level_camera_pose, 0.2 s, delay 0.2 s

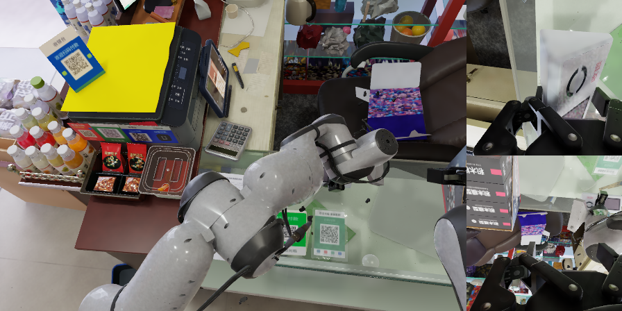R 389 719 322, 5 87 49, -100 2 7, 89. L 195 1101 512, -28 94 20, -13 17 -98, 72. Camera 1104, -9 87 48, 99 11 0
R597680331505587549400502507089 L549775378472594520487517402072

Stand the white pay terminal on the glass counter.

L551777379472594521487518402031
